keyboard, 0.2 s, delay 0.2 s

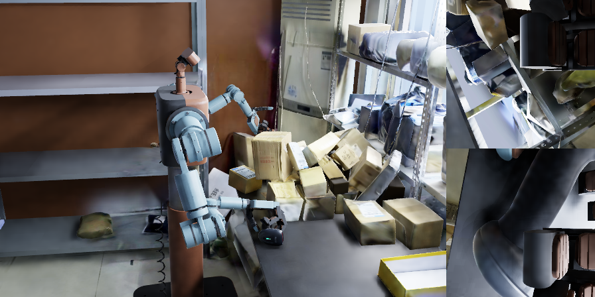R 180 947 1632, 0 94 -35, -99 4 12, 68, tips -73 -64 115, -86 -136 118, -69 -161 116, -14 -81 61, 5 -92 52. L 287 748 2552, 92 -31 -23, 33 94 6, 146, tips -81 47 121, -117 209 88, -92 222 82, -12 83 62, 8 92 53. Base. Head 0 50. Camera 966, 0 34 94, 100 0 0

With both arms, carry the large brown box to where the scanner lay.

R> a3 r10 w2 z8 index -4 -7 0
